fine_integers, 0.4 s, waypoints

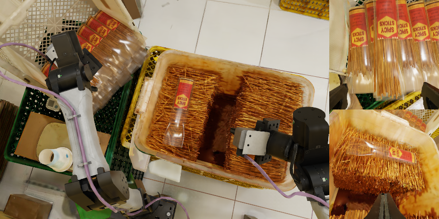R 260 6 304, 20 84 -51, 92 2 39, 0. L 340 478 260, 27 48 -84, 86 -50 -1, 76. Camera 114 68 1038, 21 16 -96, 24 -97 -11
25969,629,30367,-14883,-19016,-12553,0,34026,47815,26045,-23942,-13717,-7087,7627

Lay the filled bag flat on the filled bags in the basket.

done
